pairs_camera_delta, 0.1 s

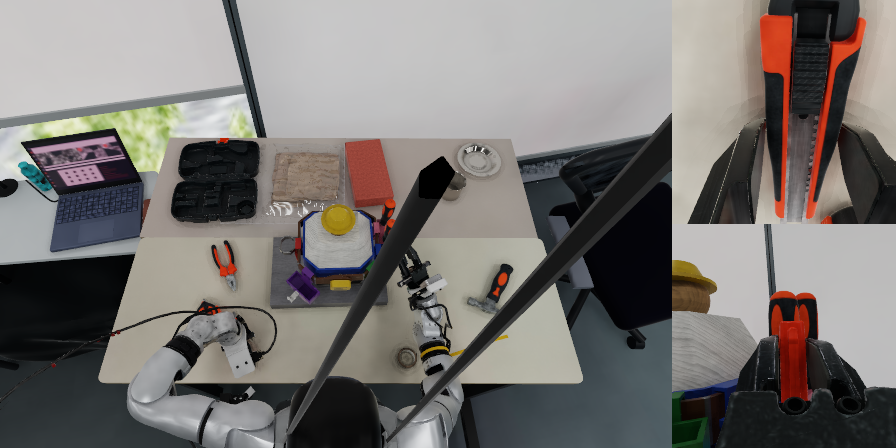R 149 49 876, -43 -90 -10, 85 -43 30, 15. L -233 295 944, 0 49 87, -91 37 -20, 35. Camera 981, 0 -49 -87

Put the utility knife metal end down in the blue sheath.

R: position x=+0 y=+0 z=+0 rotation rx=+0.1 ry=+0.0 rz=+0.0 grip=-15 | L: position x=+3 y=-9 z=-20 rotation rx=-0.5 ry=+0.4 rz=-0.2 grip=-35
